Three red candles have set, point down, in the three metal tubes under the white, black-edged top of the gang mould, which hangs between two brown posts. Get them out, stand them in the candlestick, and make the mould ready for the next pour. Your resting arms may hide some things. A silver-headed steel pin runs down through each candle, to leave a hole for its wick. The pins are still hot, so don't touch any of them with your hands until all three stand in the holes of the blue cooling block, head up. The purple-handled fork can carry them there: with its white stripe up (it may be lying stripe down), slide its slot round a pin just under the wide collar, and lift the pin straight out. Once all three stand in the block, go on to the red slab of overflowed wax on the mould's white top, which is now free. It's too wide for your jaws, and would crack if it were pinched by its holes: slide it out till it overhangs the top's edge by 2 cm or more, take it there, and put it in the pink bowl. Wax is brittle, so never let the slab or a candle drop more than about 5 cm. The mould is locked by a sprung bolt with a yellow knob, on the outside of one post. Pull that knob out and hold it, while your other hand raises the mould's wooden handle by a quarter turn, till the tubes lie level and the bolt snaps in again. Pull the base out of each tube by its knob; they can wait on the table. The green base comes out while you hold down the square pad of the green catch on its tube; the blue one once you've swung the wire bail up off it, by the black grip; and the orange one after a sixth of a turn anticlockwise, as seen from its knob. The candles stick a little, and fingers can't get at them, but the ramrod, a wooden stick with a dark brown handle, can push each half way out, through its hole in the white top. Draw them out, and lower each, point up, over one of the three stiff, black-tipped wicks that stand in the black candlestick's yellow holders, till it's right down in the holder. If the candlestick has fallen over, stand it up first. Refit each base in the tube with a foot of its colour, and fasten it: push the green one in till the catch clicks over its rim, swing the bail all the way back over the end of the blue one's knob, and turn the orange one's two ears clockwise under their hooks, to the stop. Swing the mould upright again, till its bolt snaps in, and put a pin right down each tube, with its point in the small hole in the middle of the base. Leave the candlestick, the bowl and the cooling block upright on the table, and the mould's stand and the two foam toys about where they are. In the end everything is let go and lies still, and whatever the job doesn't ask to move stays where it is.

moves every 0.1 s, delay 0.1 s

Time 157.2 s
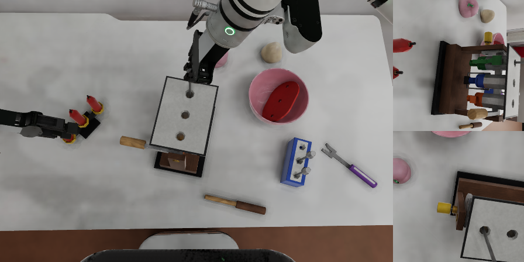C574 R499629309466594500501500400012e565557274 L445640286584554498554416499039e393578241

R500524499
R500520499
R500518499
R500514500
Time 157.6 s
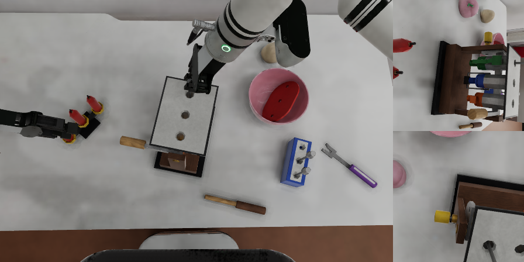C574 R499638309466594499501500400012e565562274 L445640286584554498554416499039e393578241

R500511500
R500506500
R500503500
hold
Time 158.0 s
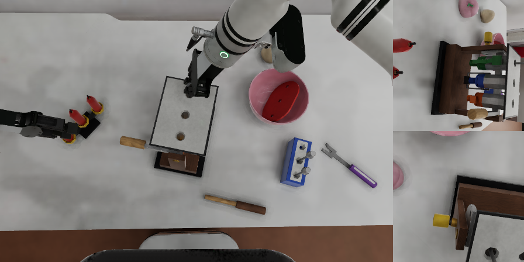C574 R499642309466594499501500400012e565564273 L445640286584554498554416499039e393578241

hold
R501500500500500500515
R501500500500500500515
R500500500500500500512
hold
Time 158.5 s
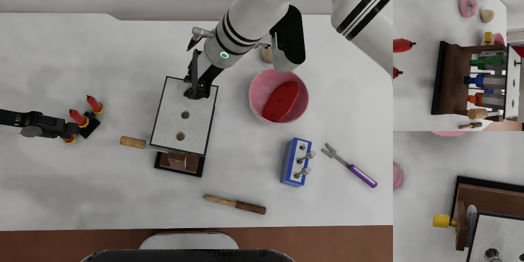C574 R499642309466594499501500400023e565564273 L445640286584554498554416499039e393578241

R501491500
R501482500
R507479499500499500500
R514483496500498500500
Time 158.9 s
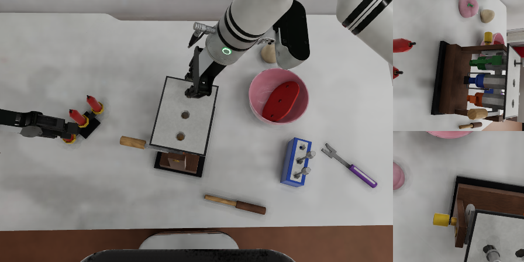C574 R500638309466594499502499400025e567563273 L445640286584554498554416499039e393578241

R533496489500494500500
R548507483500491500500
R560514478500491500500
R561515476500490500500
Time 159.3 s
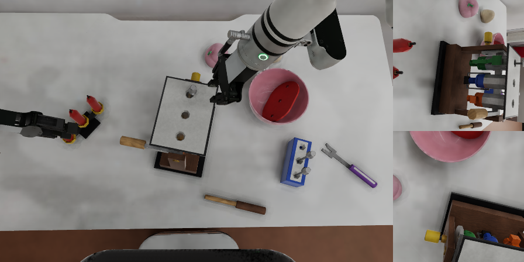C574 R514637303467594496513500401025e578563270 L445640286584554498554416499039e393578241

R563517474499489500500
R562517474499488500500
R561518473499489500500
R560518472499489501500
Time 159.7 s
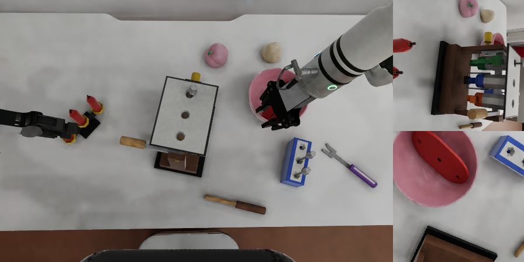C574 R538644293468594490532501405025e596566260 L445640286584554498554416499039e393578241

R557518472499489501500
R553518473499489500500
R538513480499493500500
R526508486499496500500
